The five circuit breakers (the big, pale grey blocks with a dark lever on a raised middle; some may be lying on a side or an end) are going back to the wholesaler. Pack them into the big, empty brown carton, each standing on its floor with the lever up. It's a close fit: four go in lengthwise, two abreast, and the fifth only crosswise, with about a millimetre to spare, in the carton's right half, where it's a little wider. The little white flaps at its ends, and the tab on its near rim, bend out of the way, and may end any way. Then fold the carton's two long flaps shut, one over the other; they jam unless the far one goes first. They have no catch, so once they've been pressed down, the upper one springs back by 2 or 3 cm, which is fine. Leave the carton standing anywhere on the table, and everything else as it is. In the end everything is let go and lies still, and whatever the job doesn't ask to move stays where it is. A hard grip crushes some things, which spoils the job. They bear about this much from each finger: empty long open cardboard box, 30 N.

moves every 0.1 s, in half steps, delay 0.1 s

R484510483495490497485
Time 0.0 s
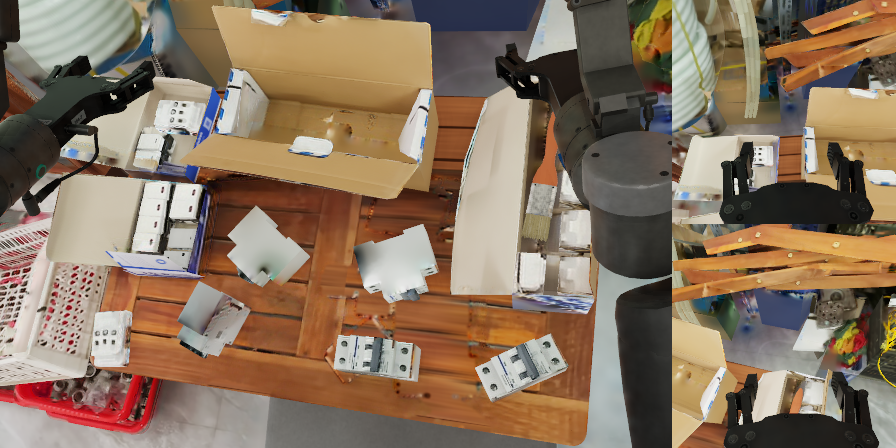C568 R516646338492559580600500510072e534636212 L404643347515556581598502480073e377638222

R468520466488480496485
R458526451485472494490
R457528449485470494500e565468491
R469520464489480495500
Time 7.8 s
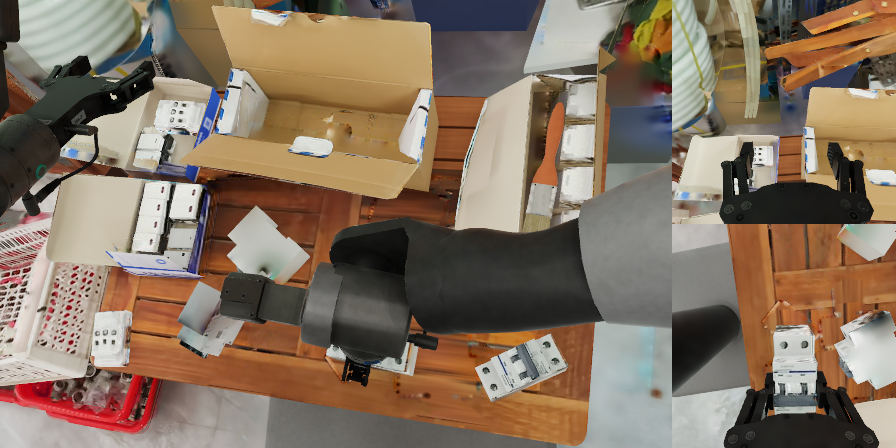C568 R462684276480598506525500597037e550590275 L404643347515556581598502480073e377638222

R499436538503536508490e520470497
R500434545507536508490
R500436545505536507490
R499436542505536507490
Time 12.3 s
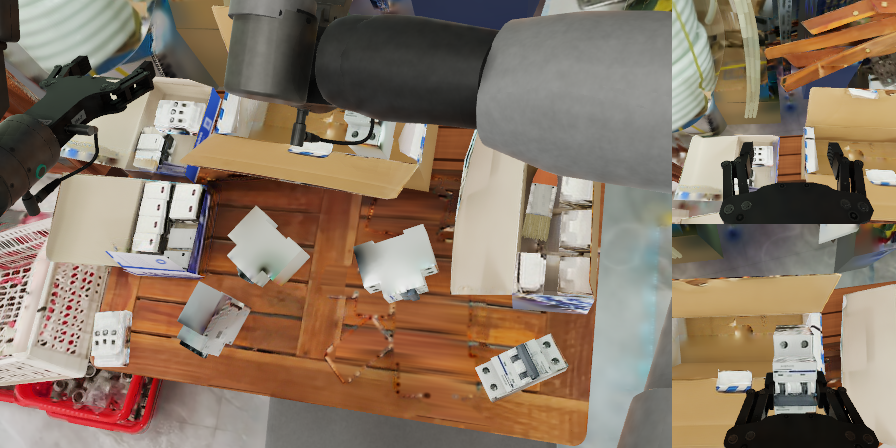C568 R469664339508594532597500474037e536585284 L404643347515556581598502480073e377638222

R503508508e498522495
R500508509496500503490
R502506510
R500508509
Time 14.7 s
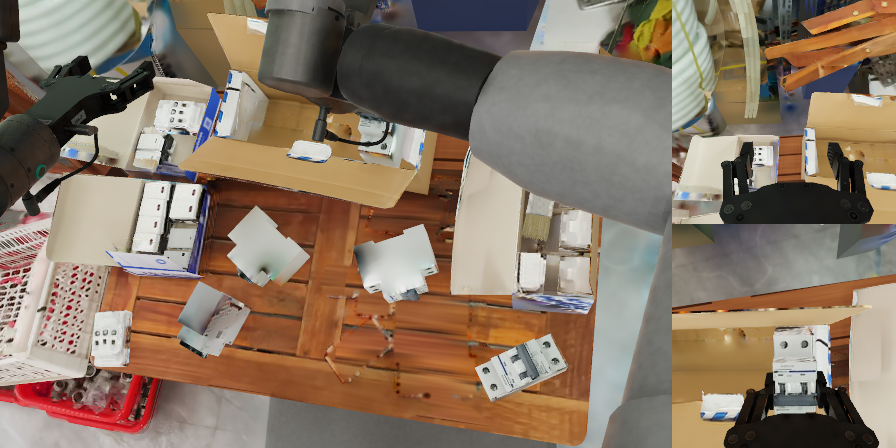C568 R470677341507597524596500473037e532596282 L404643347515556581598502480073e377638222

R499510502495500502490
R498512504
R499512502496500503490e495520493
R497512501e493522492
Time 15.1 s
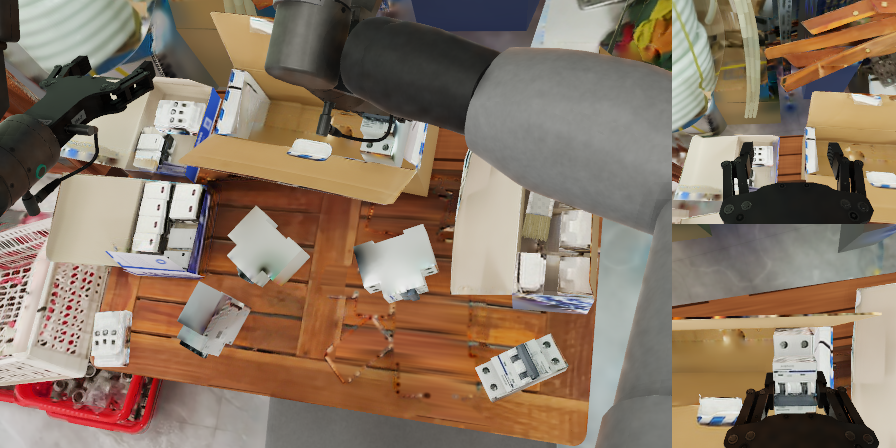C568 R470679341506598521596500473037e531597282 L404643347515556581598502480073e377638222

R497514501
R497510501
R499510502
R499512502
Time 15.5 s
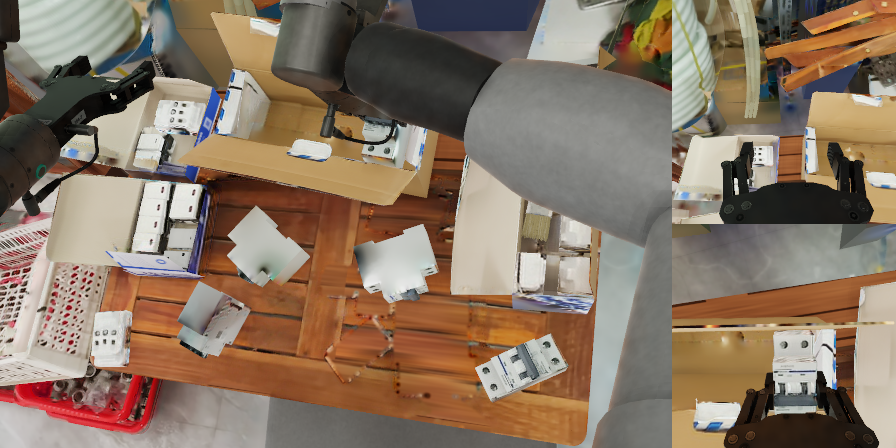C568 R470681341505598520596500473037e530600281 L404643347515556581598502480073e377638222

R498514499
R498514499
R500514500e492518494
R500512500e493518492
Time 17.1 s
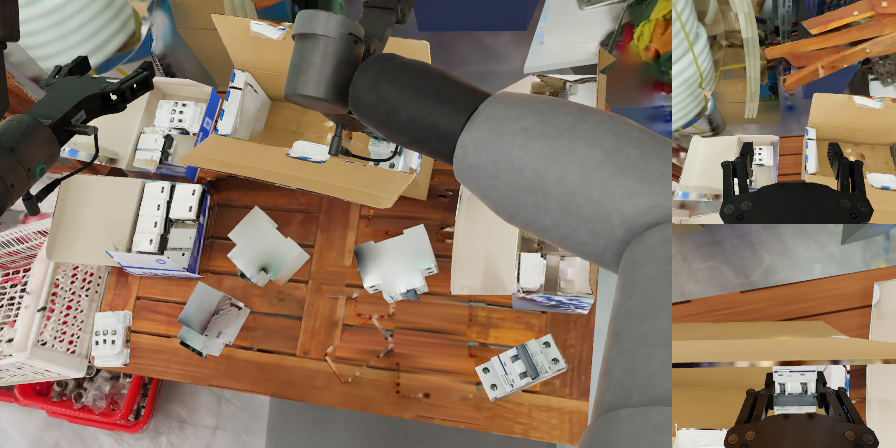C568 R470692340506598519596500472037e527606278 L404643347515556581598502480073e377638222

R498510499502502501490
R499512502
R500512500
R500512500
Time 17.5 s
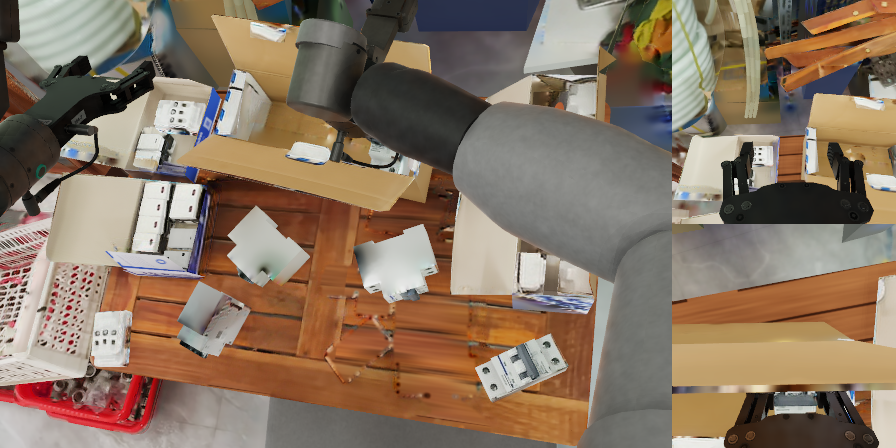C568 R470694340506598519596500471037e526607277 L404643347515556581598502480073e377638222

R499514502
R499512502501502498490
R500500500500500500490
R500500500
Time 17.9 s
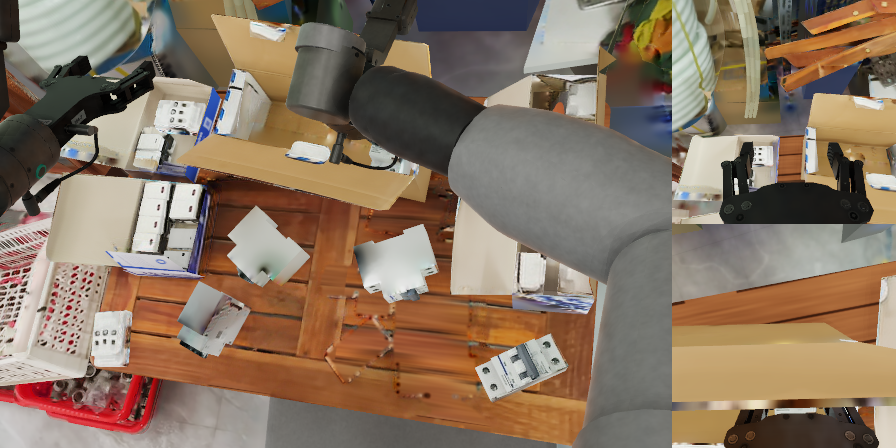C568 R470695340506598519595500470037e525608277 L404643347515556581598502480073e377638222

hold
hold
hold
R500498500500500500514
R500496500500500500512
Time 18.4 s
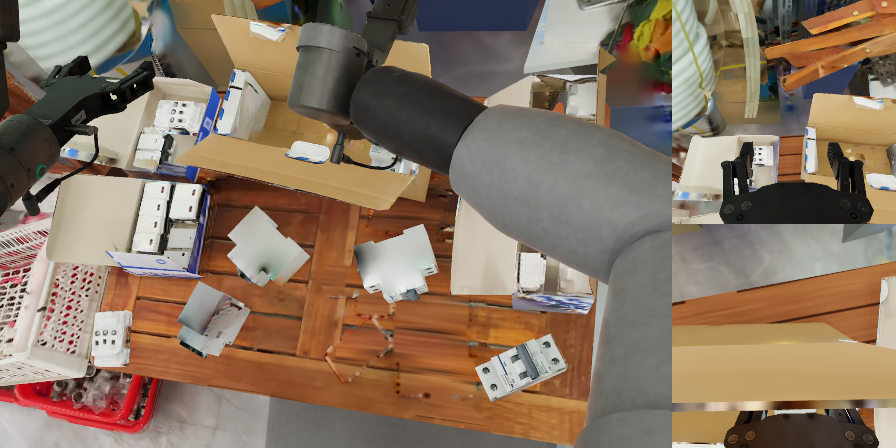C568 R470695340506598519595500470038e526608277 L404643347515556581598502480073e377638222

R500474500500500500510
R502452501
R503420504
R500400500502498501500
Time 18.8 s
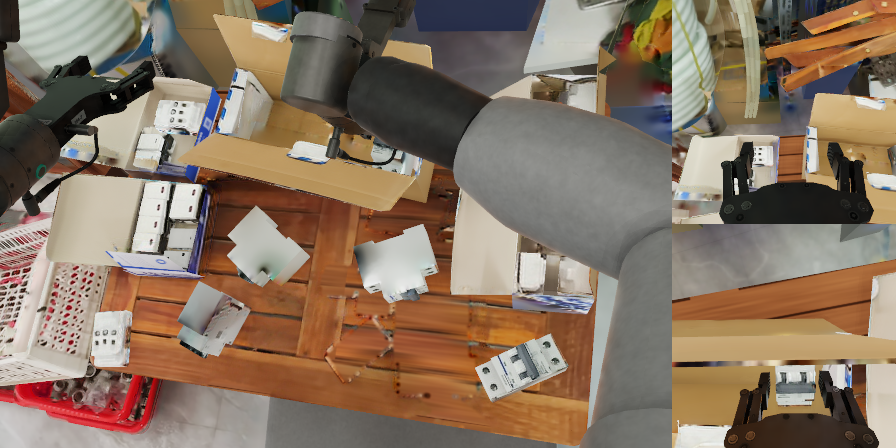C568 R470689339506598518596499470048e528605278 L404643347515556581598502480073e377638222

R504390493502488501500
R510390485503480499500
R529410461504474497500
R536432440504472497500
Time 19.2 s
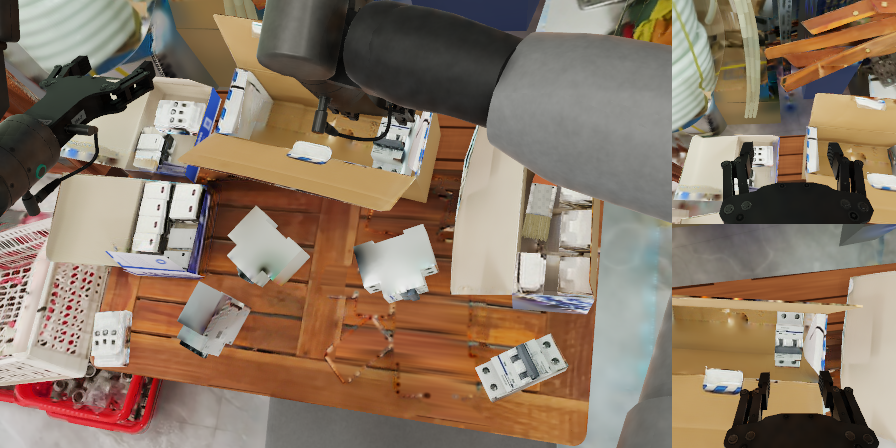C568 R471668336503598519598500480048e537593281 L404643347515556581598502480073e377638222

R535476428499476497500
R528502431498482499500
R529516434498484499500
R531522435498484499500
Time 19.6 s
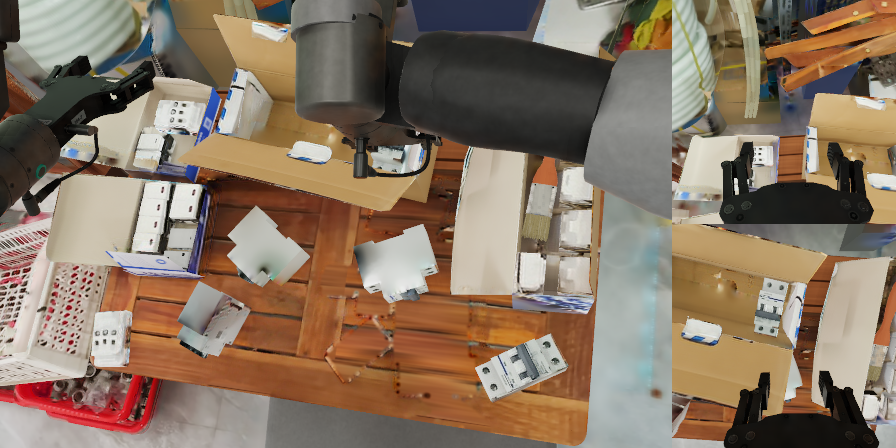C568 R478663323501598521600500495048e550587276 L404643347515556581598502480073e377638222

R529524434498484499500
R529524434500484500500e541488469
R530524432500484500500e539484468
R533522436501486498500
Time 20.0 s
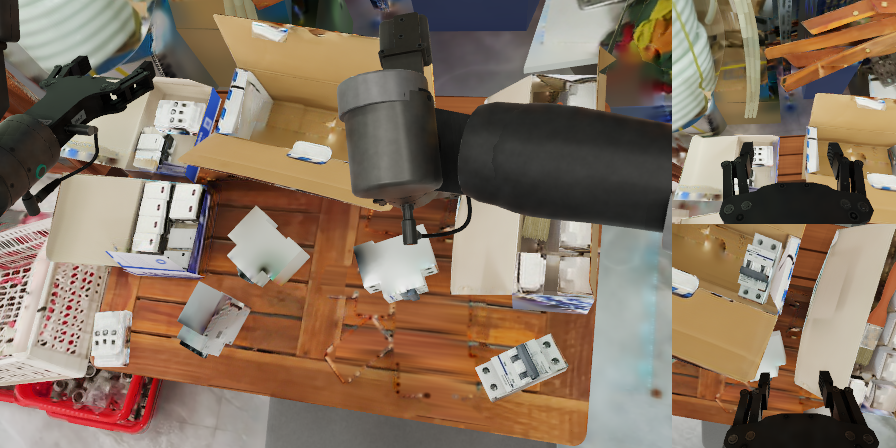C568 R484668310498598520600501507048e559587268 L404643347515556581598502480073e377638222

R530522437501486498500
R528524431498484499500
R530524432498484499500
R529524434498486499500
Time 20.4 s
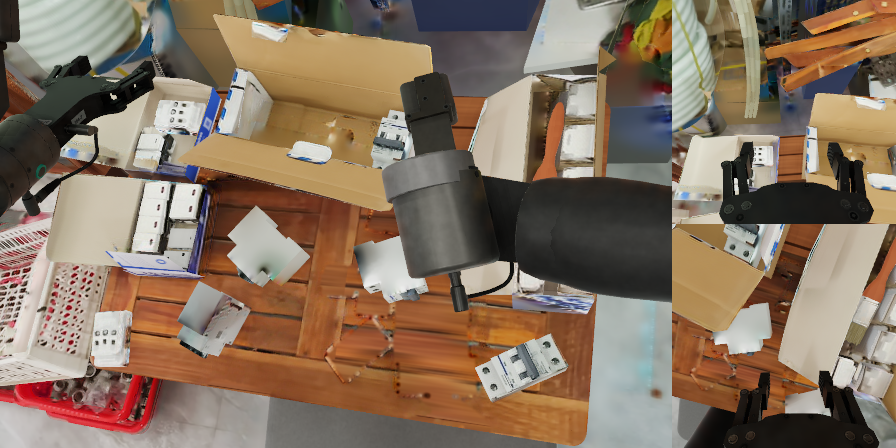C568 R489672299497598521599500516048e566586261 L404643347515556581598502480073e377638222

R528524431498486499500
R528524431498484499500
R528522436497486501500e526486457
R517514457497492501500
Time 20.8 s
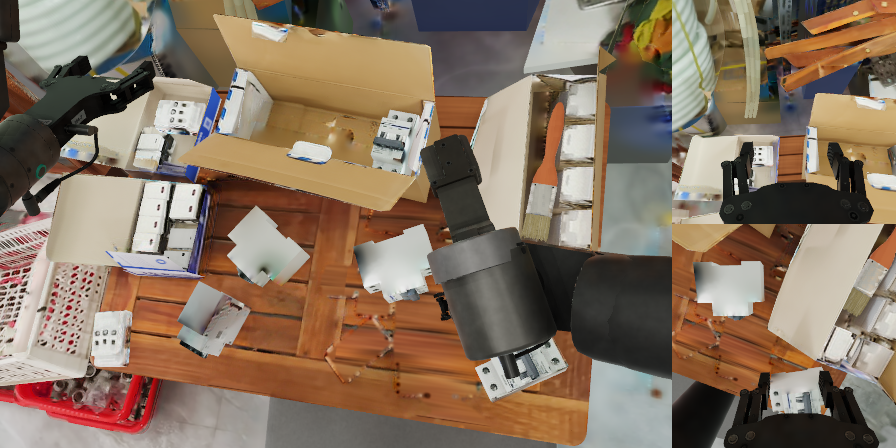C568 R496677285495598520596499528048e572585251 L404643347515556581598502480073e377638222

R516510468500494500500
R513508471502492501500
R516512465498494499500
R510510471498494499500
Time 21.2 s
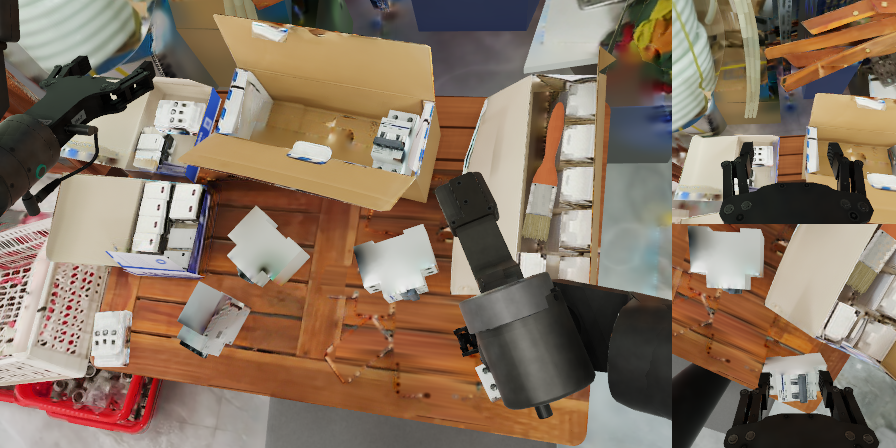C568 R499679279493598520594500533048e575583246 L404643347515556581598502480073e377638222

R509508478
R507506481500496500500
R506504485
R506504485500496500500
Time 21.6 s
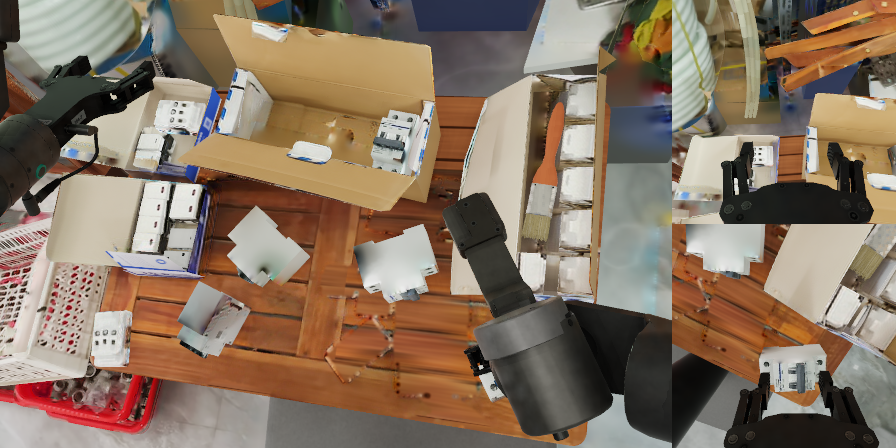C568 R501681274493598519593500536048e577582242 L404643347515556581598502480073e377638222

R506504485
R506506485
R503504490
R500500496
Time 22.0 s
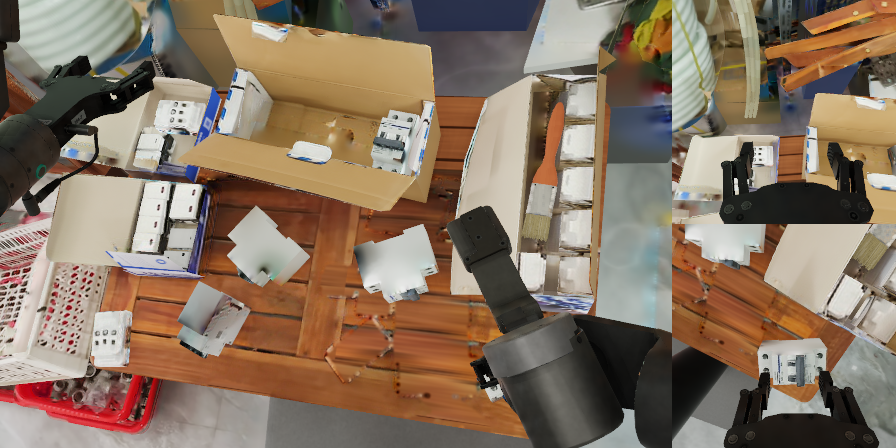C568 R502682272493598519593499538048e577582240 L404643347515556581598502480073e377638222

hold
hold
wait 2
R502522496500496500518
R505540496500494500518
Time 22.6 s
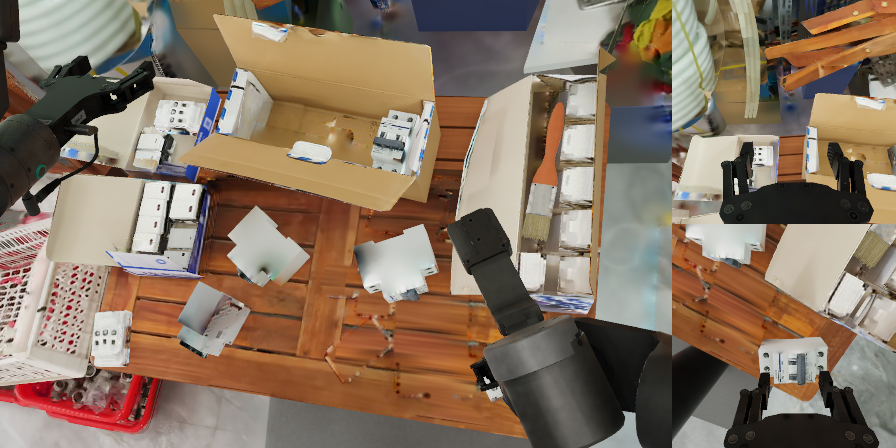C568 R502682272492598519592500538051e577582240 L404643347515556581598502480073e377638222

R506538492498498499512
R503530495
R499528497
R501526498
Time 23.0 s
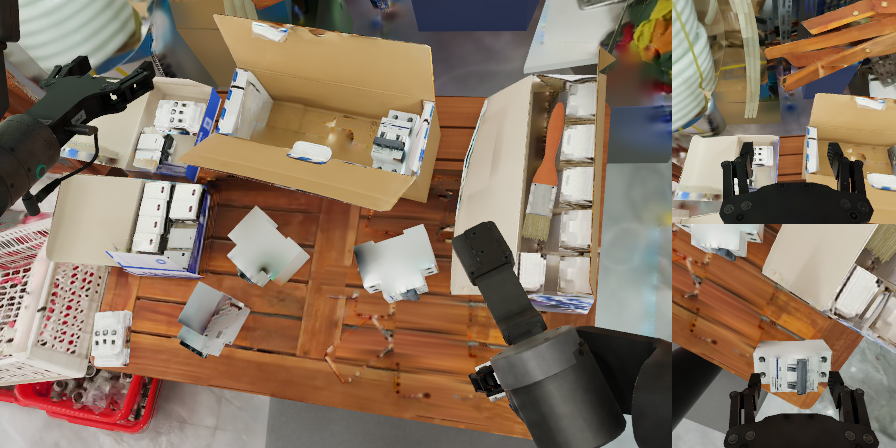C568 R503689271492598519592499539066e577584241 L404643347515556581598502480073e377638222

R501522498
R500518500500498500500
R500516500
R500516500
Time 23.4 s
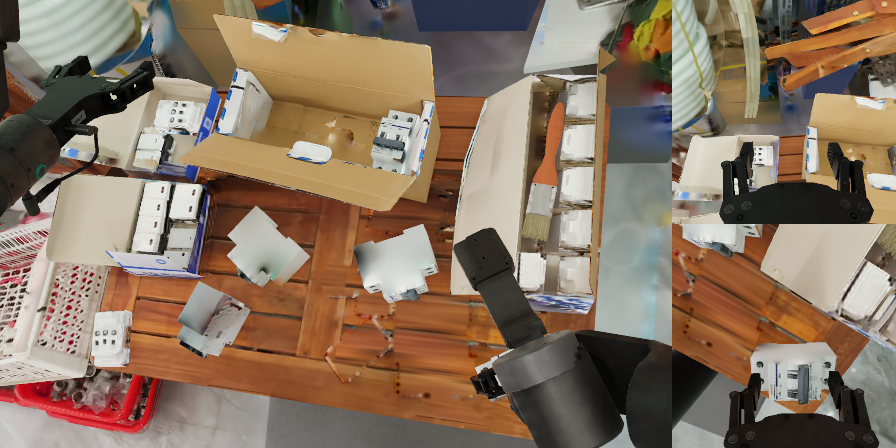C568 R503693271492598519592500540066e576586243 L404643347515556581598502480073e377638222

R498516499
R498512499
R500506500
hold
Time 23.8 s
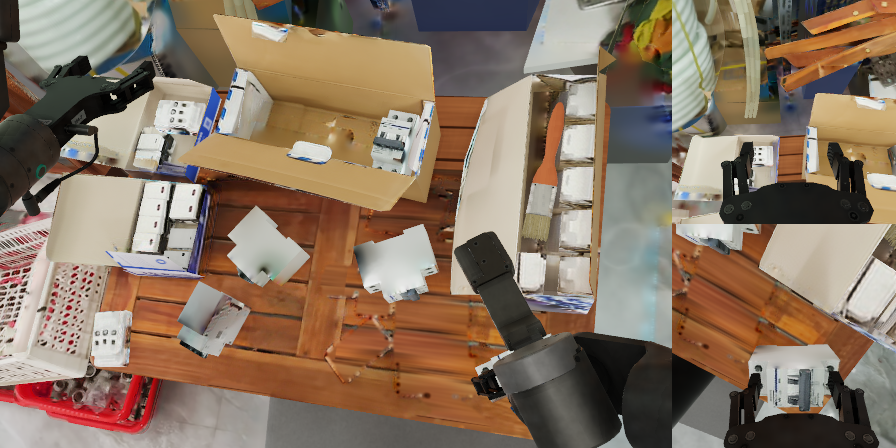C568 R503695271492598519592499540066e575587243 L404643347515556581598502480073e377638222

hold
hold
R500502500500500500472
R500500500500500500472
R498500499500500500481
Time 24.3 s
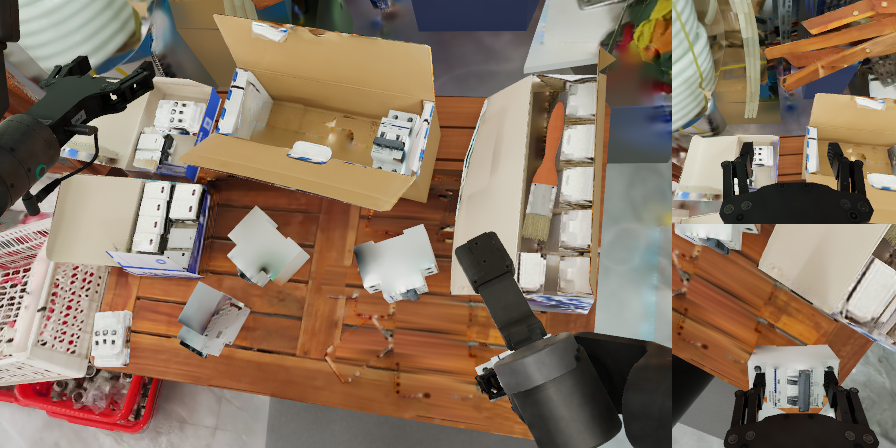C568 R503696271492598519592499540054e575587243 L404643347515556581598502480073e377638222

R500500500500500500487
R500500500500500500487
R500500500500500500487
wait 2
R500466500490498502490
R498432499481498502490
R486402527487504504490
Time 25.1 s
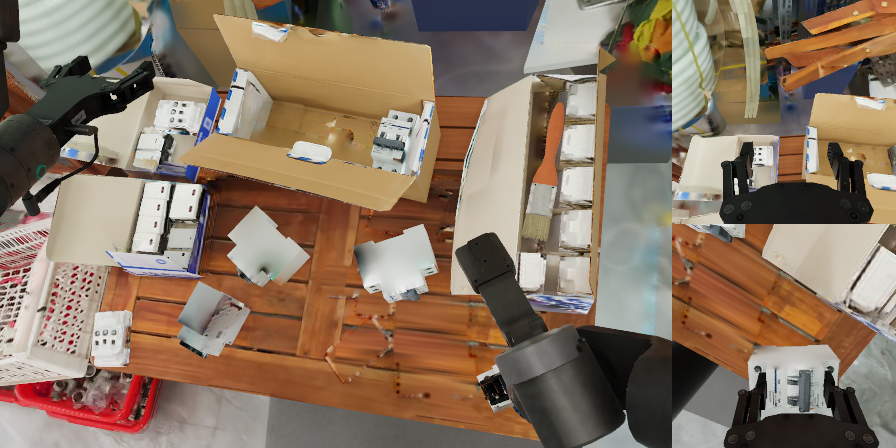C568 R503692268492599512591502541051e576585243 L404643347515556581598502480073e377638222

R475394539491508504490
R460402560504514506490
R446414574514520507490e489498530
R441422575517524506490e482504540
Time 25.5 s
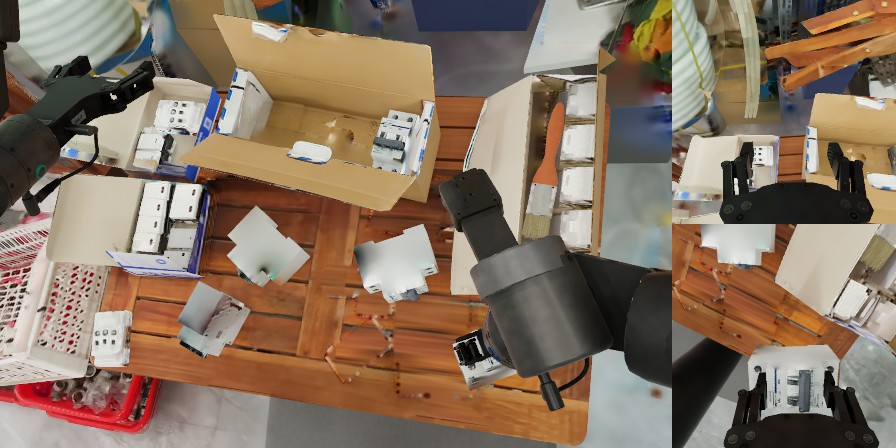C568 R498673276490599508594507532051e576579246 L404643347515556581598502480073e377638222

R438424572517526506490
R438422572517524506490
R438422572519524507490
R446440566520520506490
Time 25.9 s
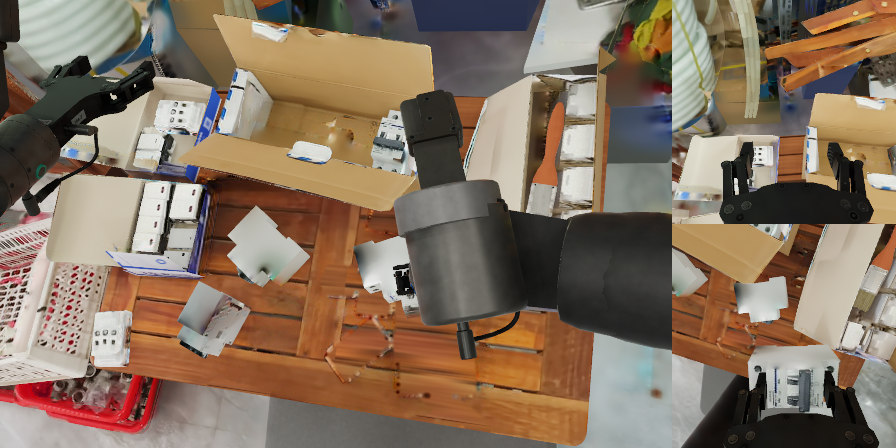C568 R486658290489597520599509514051e571580256 L404643347515556581598502480073e377638222

R451458560518516505490
R454466555517516506490
R452478559520516508490e463494546
R452488559523516507490e458496546
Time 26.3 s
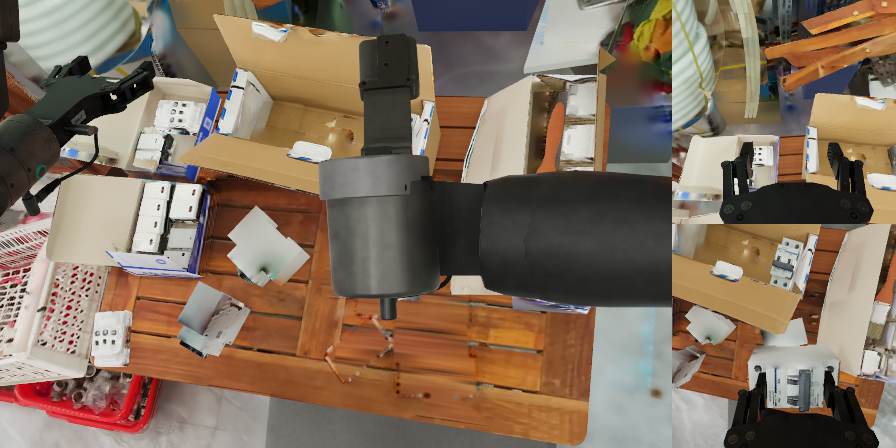C568 R476651302488593534599512501051e563581266 L404643347515556581598502480073e377638222

R461496550520514506490
R459502549514512503490
R457506552513514500490
R454506555515516501490
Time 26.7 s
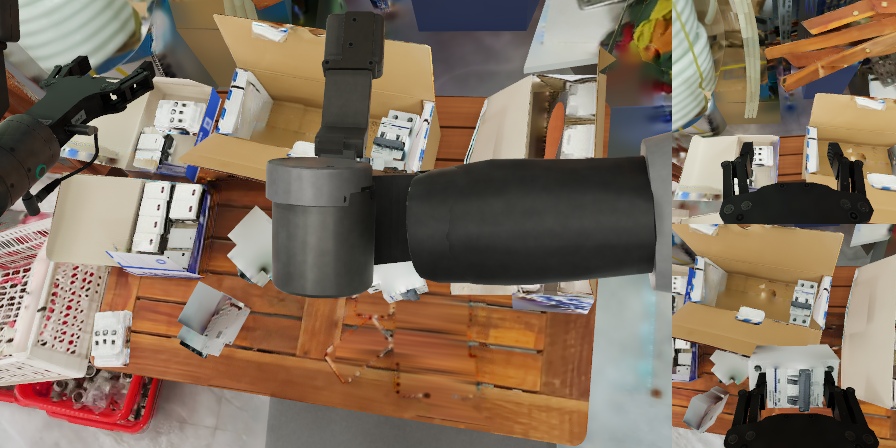C568 R467650313490587548598516493051e554582275 L404643347515556581598502480073e377638222

R456516551506516496490e422488552
R457524550498514490490e407468558
R460518556498514486490
R475510541500510491490
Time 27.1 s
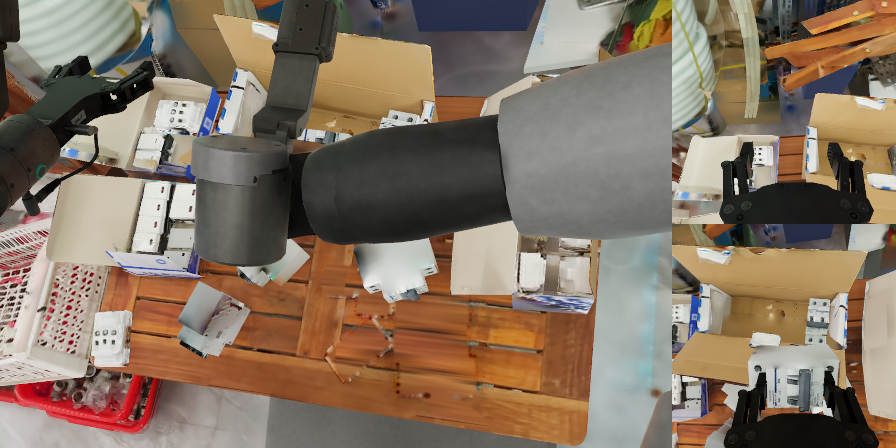C568 R458654322499586550598512482051e538580284 L404643347515556581598502480073e377638222

R481508533499508493490
R483512529497510492490
R478508529497508492490
R485506526498506495490
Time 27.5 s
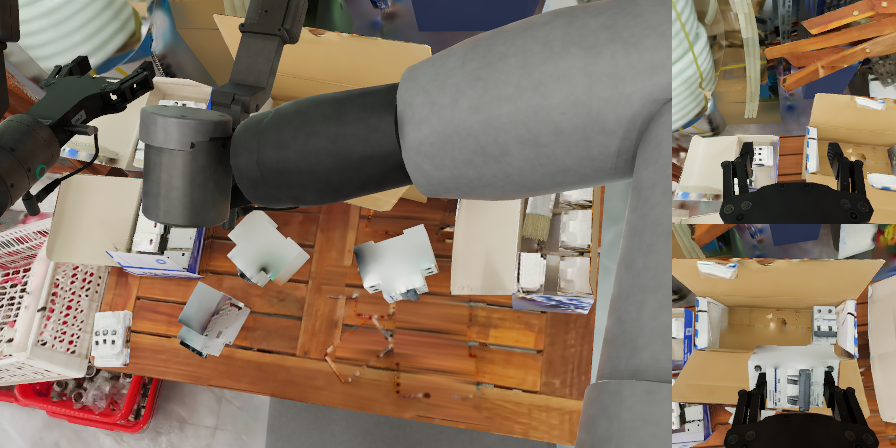C568 R453657328507587548597506476051e526578289 L404643347515556581598502480073e377638222

R489504521500504496490
R490504515498504495490
R490504511
R493500514499504497490
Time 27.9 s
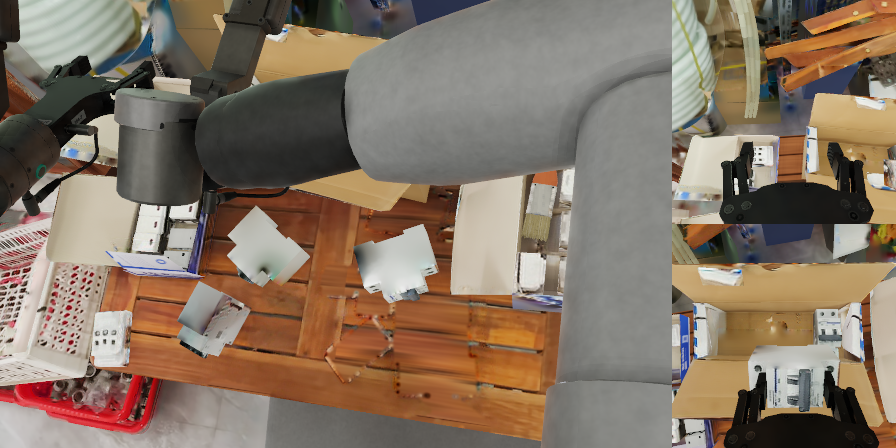C568 R451659331511588547596502473051e519577290 L404643347515556581598502480073e377638222

R493502514
R491502513500502496490
R495500509
R498498504
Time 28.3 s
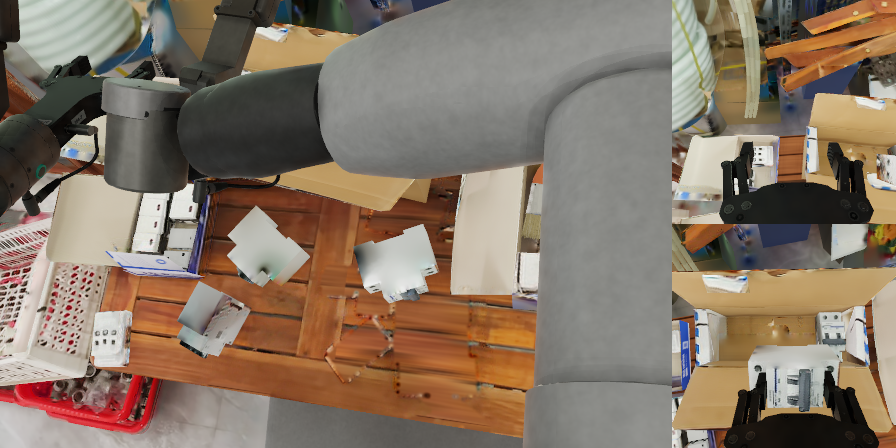C568 R449660333514588546596500471051e516577291 L404643347515556581598502480073e377638222

R501496503
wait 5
R506524514492502503490
R515550528481504506490
R515542519487506504490e515558488
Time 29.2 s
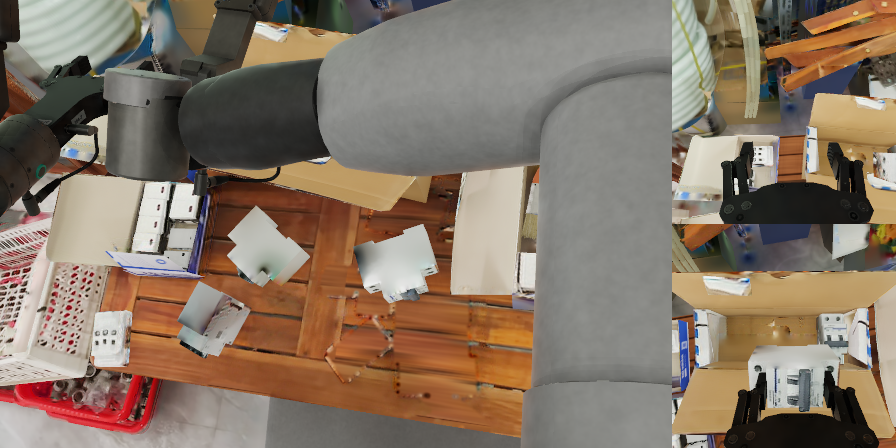C568 R449661335514589544596500472051e515578291 L404643347515556581598502480073e377638222

R508540511486504506490e509556487
R499550506477500510490
R509556514478504509490
R508550515481504506490e489552483
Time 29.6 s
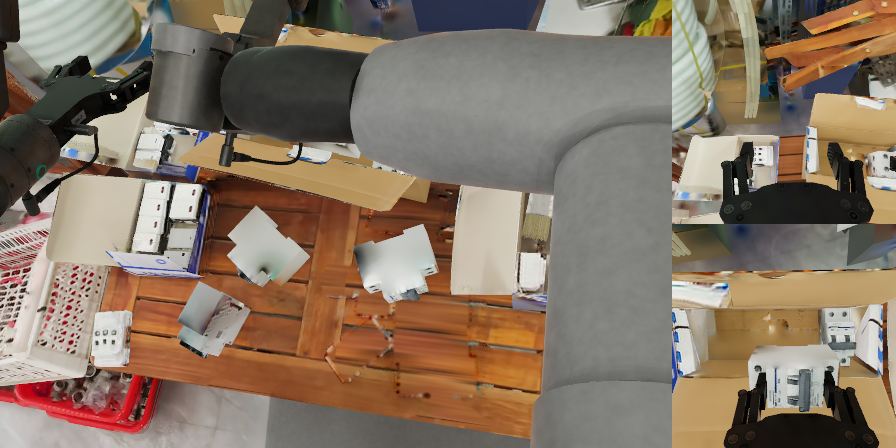C568 R452672339510595530595500470051e517589288 L404643347515556581598502480073e377638222

R502556505484502505490e484562478
R498562499488504505490
R497540496495502502490
R498532499e490534484
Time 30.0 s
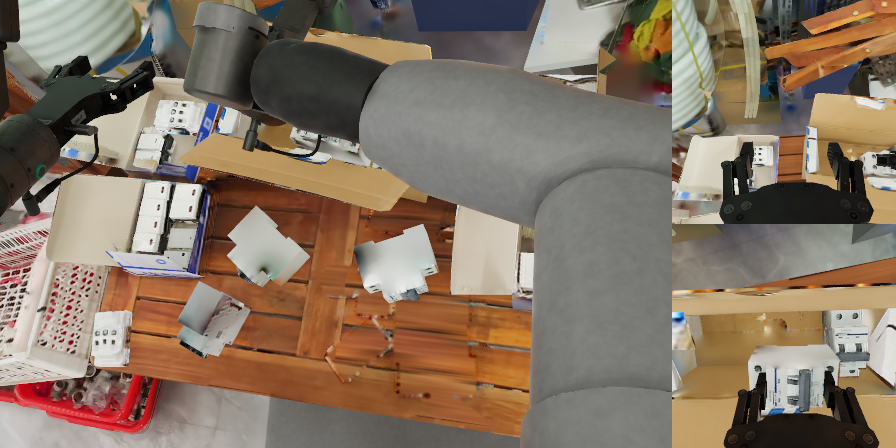C568 R452682340507598521595500469051e514598285 L404643347515556581598502480073e377638222

R498538499499498502490e488540480
R497544492494502504490
R499528497
R497520496
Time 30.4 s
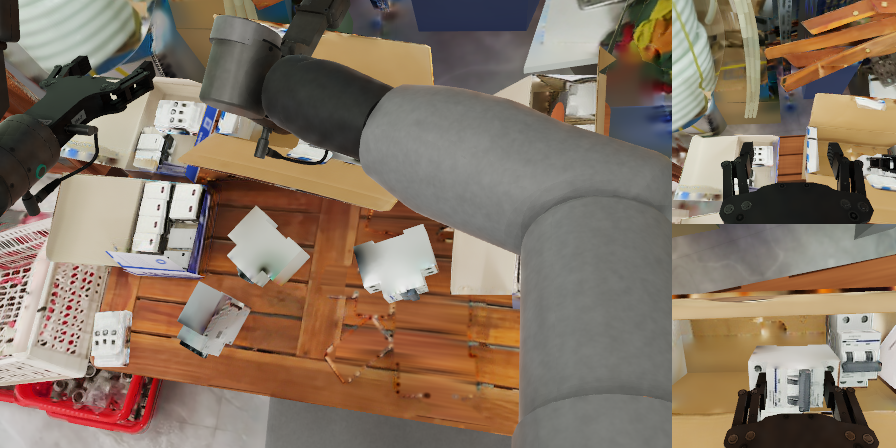C568 R453689341507598520595500469051e512603282 L404643347515556581598502480073e377638222

R496520494
R496520491e494524486
R496518494e494524486
R493518492
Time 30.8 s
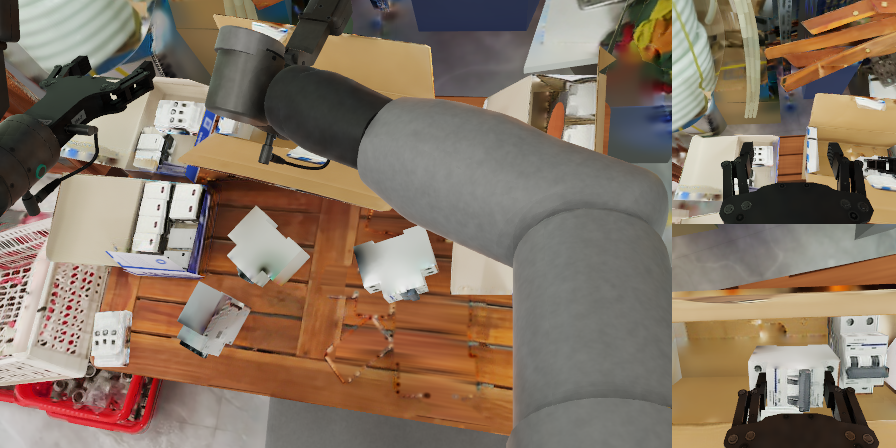C568 R453692340507598520595499469051e511606281 L404643347515556581598502480073e377638222

R496516495
R497514496
R499510497
R499504497
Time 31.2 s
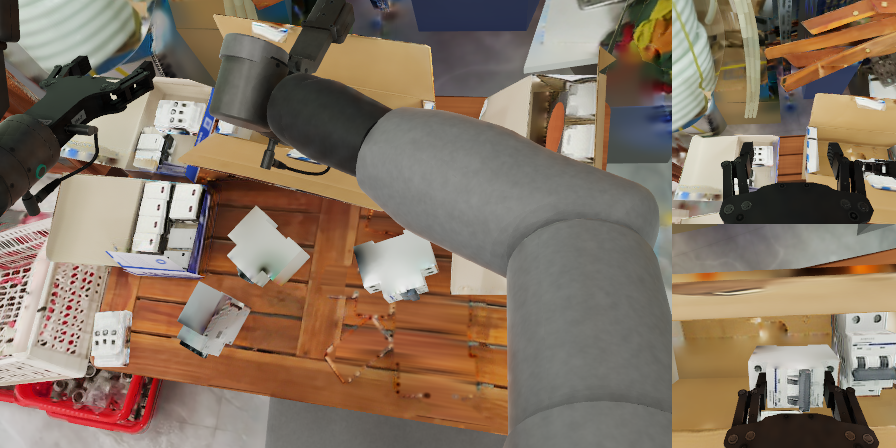C568 R452695340507598519595500468051e510607280 L404643347515556581598502480073e377638222

R499502497
R497502496
R497502496
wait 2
R499500497500498500514 L499514475503504499485
R499498497500500500510 L500530448505506498485
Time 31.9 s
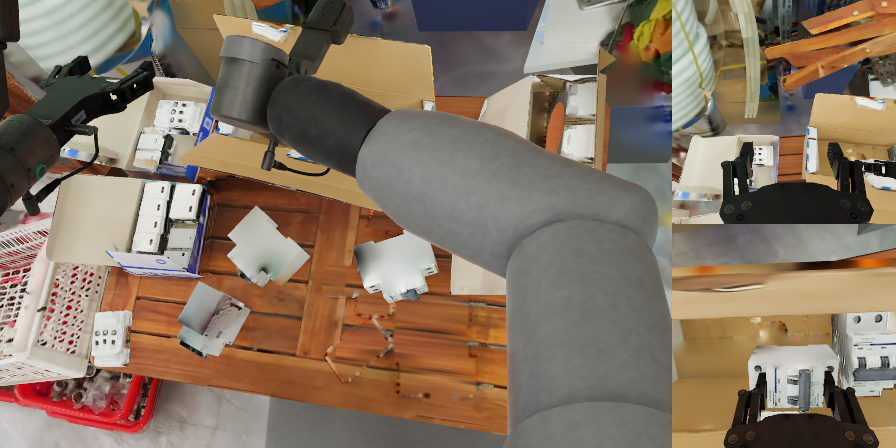C568 R452695340507598519595500469052e510608280 L404643347516555582598502480070e376638221

R502498501500500500507 L496530455500504500491
R504480502 L497530453500504500500
R504462502 L496528446505506498500
R500450504 L496544433503506499500
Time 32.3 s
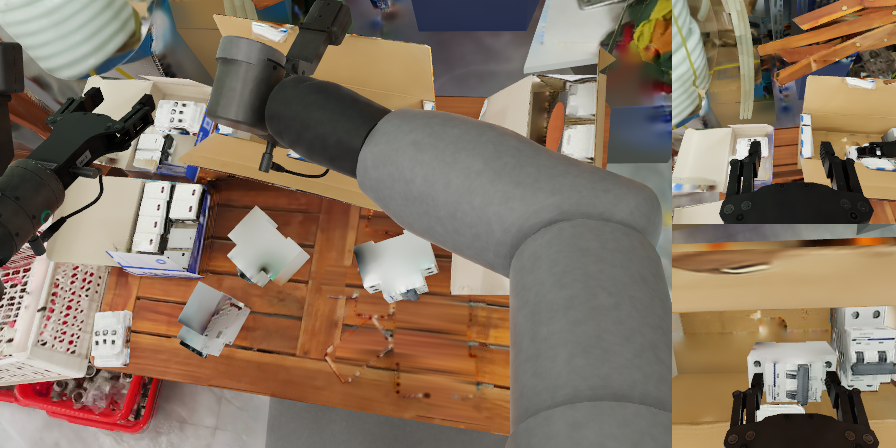C568 R452694339507598519595499469061e510607280 L404647340519553583597502477058e373635210

R500438504 L495542435503506499500
R502428505 L497540436503508499500e476450425
R501422507 L495542435503506499500
R504450506 L496530455
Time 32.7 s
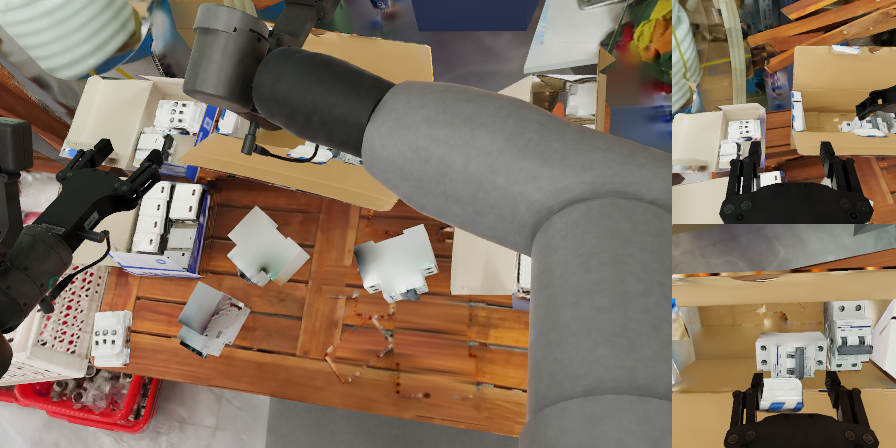C568 R451680338506598518595500469061e515602283 L404655326524548584596501471058e368626192

R529462504506496496500 L497532453500504500500
R551462493508494497500 L496532446505508498500
R560454497511492497500 L494546432501508498500
R561466491511490497500 L494546434500506500500
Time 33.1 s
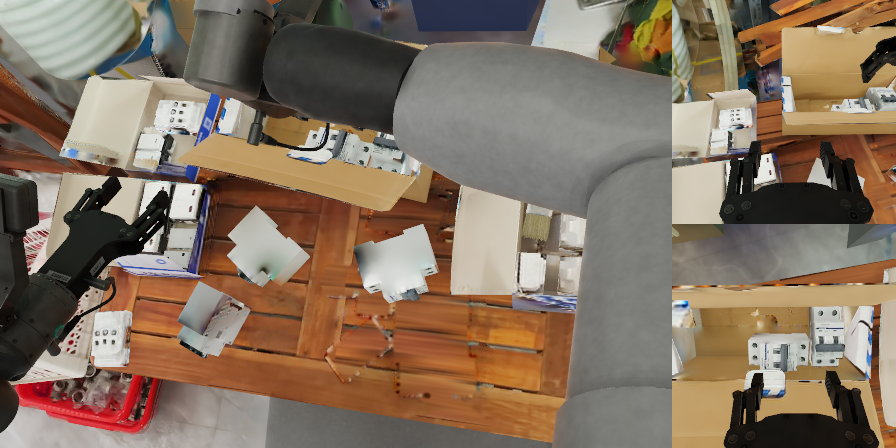C568 R458672338507597523596500472061e524594285 L404660316529545584594501467058e367617182

R568476490513490497500 L495542435503506499500
R572482487513490497500 L495542435503506499500
R547488492507494499500 L495532457
R545488492507494499500 L497530458499504497500
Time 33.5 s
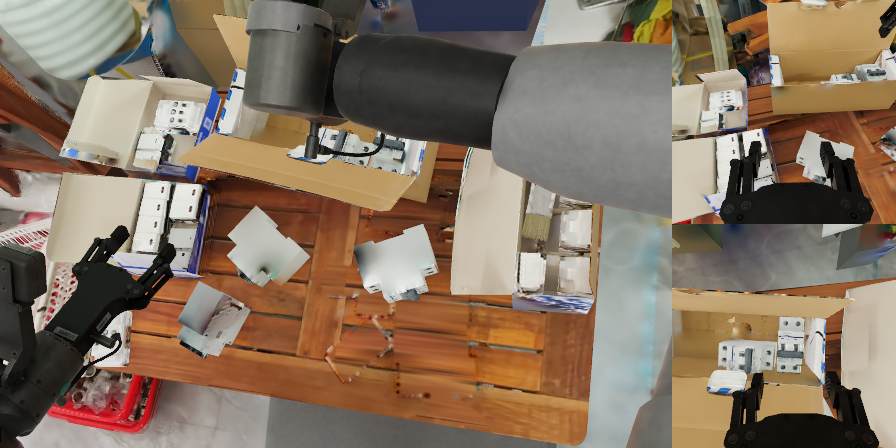C568 R471667336507595531598500478061e539590281 L404668304533543584593501463058e366609174

R558482492511490497500 L500530448504506497500
R573482488513490497500 L495544435501506498500
R545488492507492499500 L498532456
R548488491507494499500 L498530456501504498500
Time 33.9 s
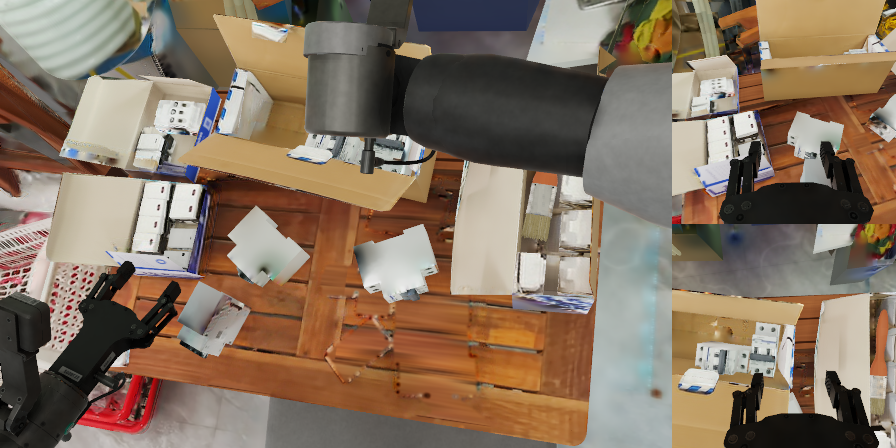C568 R482665334506593538599500484061e550587275 L403673295537540584592500460058e366604171

R558482492512490499500 L501530446505506498500
R576482487513490497500 L498544434501506498500
R546488490507494499500 L500530455
R546488490507494499500 L500528457501504498500
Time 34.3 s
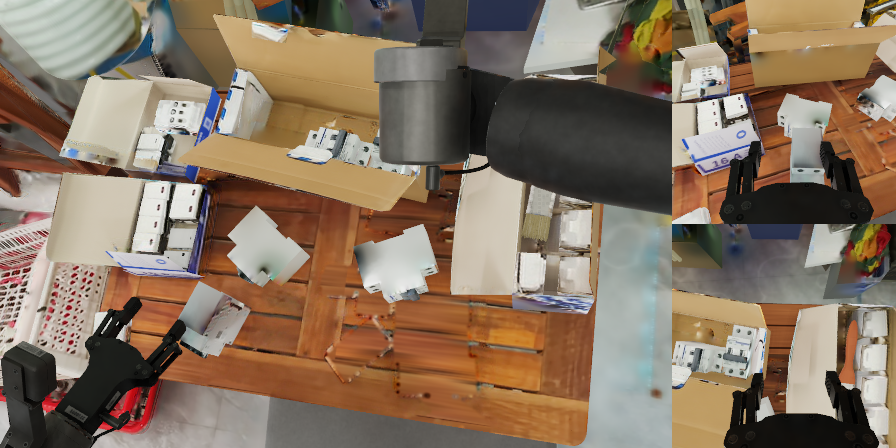C568 R493662332504590544600501490061e561584267 L403678285540537584590500456058e367602169

R559484490512490499500 L501530446504506497500
R572484487510492498500 L498540438501508498500
R546490490507494499500 L500528457
R539490493507496499500 L499516479
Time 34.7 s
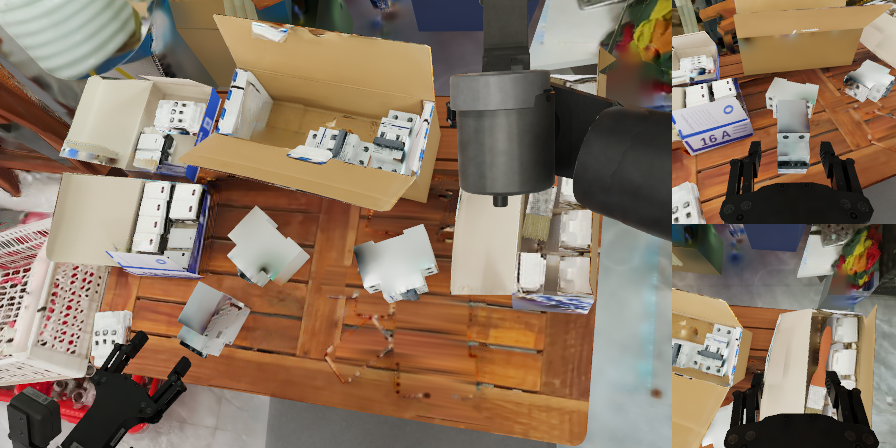C568 R504659330501586550600501496061e570581256 L403684276544534583588500453058e367601169

R538490492505496498500 L501504494
R538492492505496498500 L502502496
R527492496504496500500
R525494495503498499500
